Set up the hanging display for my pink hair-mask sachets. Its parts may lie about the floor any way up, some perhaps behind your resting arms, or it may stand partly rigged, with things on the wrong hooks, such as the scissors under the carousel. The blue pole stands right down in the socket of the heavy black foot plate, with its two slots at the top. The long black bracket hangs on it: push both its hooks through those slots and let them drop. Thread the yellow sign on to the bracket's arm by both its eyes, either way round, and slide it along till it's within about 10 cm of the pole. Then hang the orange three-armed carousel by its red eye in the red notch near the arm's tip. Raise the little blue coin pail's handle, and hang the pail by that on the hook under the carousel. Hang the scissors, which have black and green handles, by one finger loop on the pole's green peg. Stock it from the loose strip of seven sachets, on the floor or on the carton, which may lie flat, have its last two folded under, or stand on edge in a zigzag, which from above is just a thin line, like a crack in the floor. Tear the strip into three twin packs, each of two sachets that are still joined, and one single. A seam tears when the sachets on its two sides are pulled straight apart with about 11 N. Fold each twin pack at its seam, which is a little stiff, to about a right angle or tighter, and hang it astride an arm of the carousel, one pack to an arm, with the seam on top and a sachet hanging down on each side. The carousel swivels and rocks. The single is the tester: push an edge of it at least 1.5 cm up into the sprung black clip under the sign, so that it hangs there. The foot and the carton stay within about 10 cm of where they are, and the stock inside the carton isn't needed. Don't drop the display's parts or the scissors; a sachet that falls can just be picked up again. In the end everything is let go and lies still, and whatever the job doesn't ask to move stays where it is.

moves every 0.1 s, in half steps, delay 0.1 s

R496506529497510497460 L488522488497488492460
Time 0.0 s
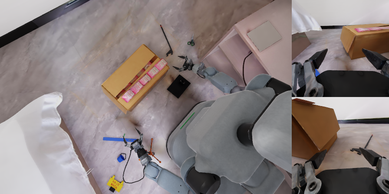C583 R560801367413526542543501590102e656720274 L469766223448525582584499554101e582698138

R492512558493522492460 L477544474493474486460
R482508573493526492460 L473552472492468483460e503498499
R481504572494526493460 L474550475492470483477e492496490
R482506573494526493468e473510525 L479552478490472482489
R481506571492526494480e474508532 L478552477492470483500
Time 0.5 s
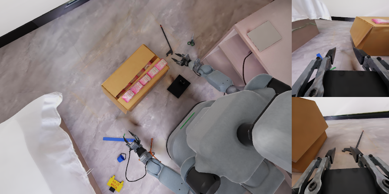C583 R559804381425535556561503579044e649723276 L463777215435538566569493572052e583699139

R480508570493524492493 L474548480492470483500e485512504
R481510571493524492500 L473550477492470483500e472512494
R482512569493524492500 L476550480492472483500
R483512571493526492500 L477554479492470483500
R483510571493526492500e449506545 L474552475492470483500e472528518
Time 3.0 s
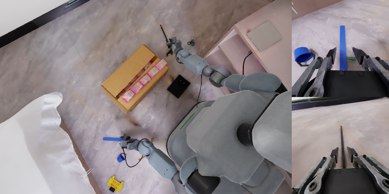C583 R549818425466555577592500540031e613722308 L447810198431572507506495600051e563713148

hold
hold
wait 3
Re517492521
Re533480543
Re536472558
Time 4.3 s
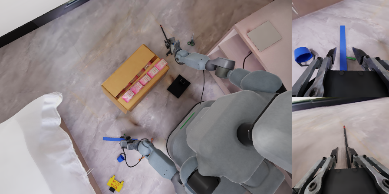C583 R545818423464555576591501542031e619716320 L447810198431572507506495600051e562713147

R538504513502506496500e486420604
R549506518502506495500e473408613
R559508520501508492500e457396619
R570510525502510490500e438386623
R581510530502512490500e417378625
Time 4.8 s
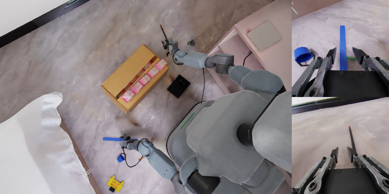C583 R539817421461554574590504544031e617712325 L447810198431572507506495600051e562713147

R594510535503512488500e397370622
R603510540504514486500e375364617
R611510546505514485500e361364609
R619510551505516485500e366370602
R626508557507516484500e371376596
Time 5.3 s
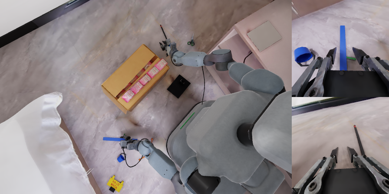C583 R533817418457554572588507546031e614708331 L447810198431572507506495600051e562713147

R632506562507518484500e379382588
R639504567508518482500e384388582
R645502574510520483500e391394576
R648500580511520481500e397400572
R651496583511520481500e402406566
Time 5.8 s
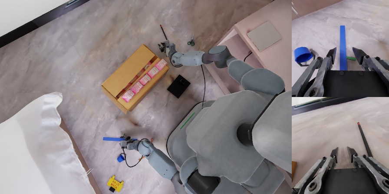C583 R530819414456555570587509548031e610704334 L447810198431572507506495600051e562713147

R651494588513522482500e409412560
R652490592513522480500e416418555
R654486596515522481500e424422551
R656482603515522481500e433428547
R656480607517522481500e441432544
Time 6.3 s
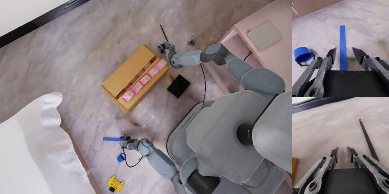C583 R530821412455557569587510548031e605701337 L447810198431572507506495600051e562713147

R655476609517522481500e447438540
R652474610517522481500e455444537
R650472611519522482500e463448534
R646470609519522482500e471454531
R641472605518520484500e479460528
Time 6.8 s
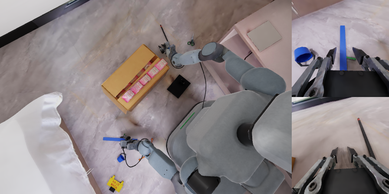C583 R532821412456557569588509547031e601698339 L447810198431572507506495600051e562713147

R634472602516520483500
R628474595515520485500
R621480583512520488500e499478517
R613492566509518489500e496482514
R605488565510516487500
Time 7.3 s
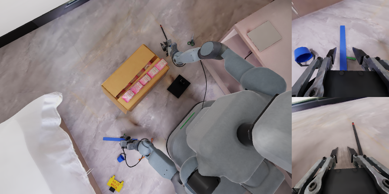C583 R536819417459556572589506546031e598695341 L447810198431572507506495600051e562713147

R608486568510518487500
R610486572509518489500
R580492547508512493500
R548496526504508495500
R531500514502506496500
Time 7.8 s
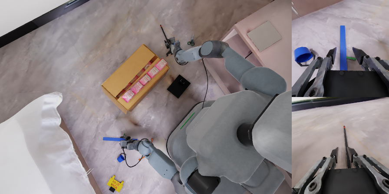C583 R546818424465555576591501541031e598693342 L447810198431572507506495600051e562713147

R520500509
R511500505
R507500503
R505498502
R503498503
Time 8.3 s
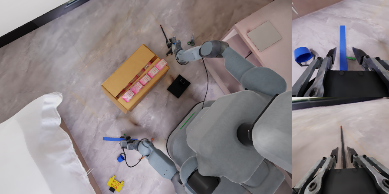C583 R549818425467555577592500540031e598693342 L447810198431572507506495600051e562713147

hold
hold
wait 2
R501508494496500498500 L487516499
R501512492 L479530497
R501510492496500498500 L476534500
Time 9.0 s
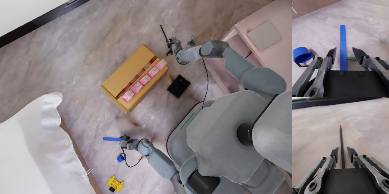C583 R550818425468556577592499539031e598693342 L446812198431572507506496600051e561714148

R501510492e517504501 L482530501
R501508492496500500500e519504502 L487518501
R510510493 L488514501e478502499
R507508494496500498500 L489512504e478502499
R504510491 L490514502
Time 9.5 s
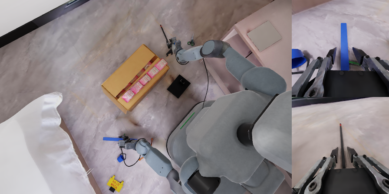C583 R550820424468557575592500539031e600694342 L442817197431572507506495600051e557716150

R503508493496500498500 L493514501
R502508495 L492512503
R504508495496500498500 L492512503
R502506496 L494510504
L497504503
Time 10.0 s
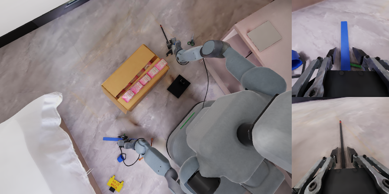C583 R550822422469560574592500539031e600694342 L440820197431572507506496600051e554717151

L498500504
L498498504
L498498504
L498498504
L498498504
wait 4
R502502501500500500469 L499500502500500500460
R502504501500500500469 L500500500500500500460
R502502501500500500480 L500500500500500500460
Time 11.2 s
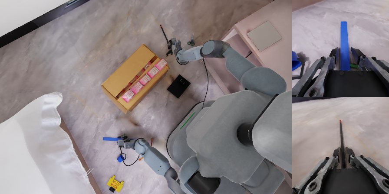C583 R551822422469560573592500539015e600694342 L440821197431572507506496600033e554717151

R499502497500500500492 L501502498500500500474
R500494496500500500492 L501494498500500500474
R500486496500500500492 L501486498500500500474
R498456499 L499454497
R498426505 L495426498
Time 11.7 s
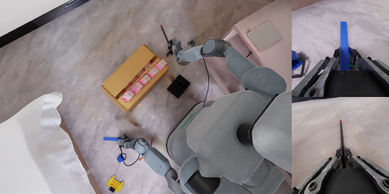C583 R551820421469561573592500539009e601692344 L441819198431572507506496600026e554716151

R493446506 L491444500
R492480499e512484512 L493476501
R496500494e508502501 L500496496
R504500502 L499498497
R504500502 L497496497
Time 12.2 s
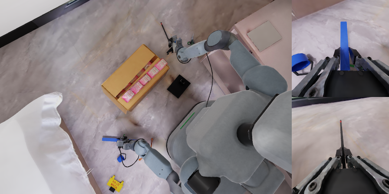C583 R550812422469560573592500539009e604684350 L440811198431572508506495600026e556714147

R504500502 L497498497
L496498498
hold
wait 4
L531476518506514505490
L562450537512526508490
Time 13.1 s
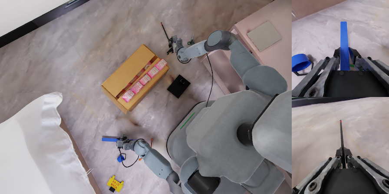C583 R551813422469560573592500539009e604684350 L440810198430571509508494600026e557713146

L586442543514532508490
L584438547516534509490
L585440545514534508490
L585440545513534510490
L587440546514534508490
